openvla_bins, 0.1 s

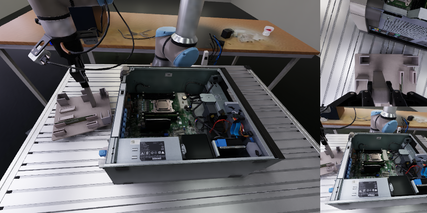R -285 -95 514, -6 66 75, 34 72 -60, 30. Camera 506, 7 -66 -75

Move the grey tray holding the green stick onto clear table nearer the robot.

124 109 145 128 128 128 1
